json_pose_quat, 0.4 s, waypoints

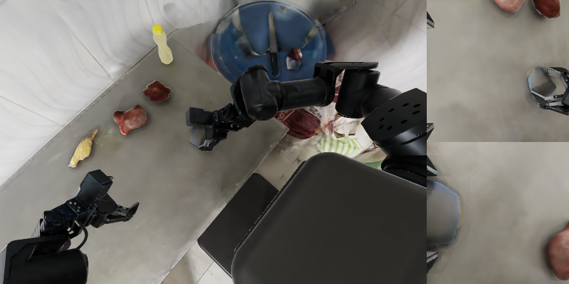R 373 -108 8, 39 38 -84, 70 -72 0, 86. L 393 178 120, 0 -53 -85, -100 0 0, 100. Camera 192 28 763, 17 -19 -97, -75 -67 0
{"right": {"position": [0.373, -0.108, 0.008], "rotation": [0.110, -0.888, -0.361, -0.263], "gripper": 0.086}, "left": {"position": [0.393, 0.178, 0.120], "rotation": [0.195, 0.681, -0.678, 0.196], "gripper": 0.100}}

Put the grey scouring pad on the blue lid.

{"right": {"position": [0.385, -0.145, 0.069], "rotation": [0.093, -0.905, -0.309, -0.276], "gripper": 0.072}, "left": {"rotation": [0.195, 0.680, -0.678, 0.196]}}
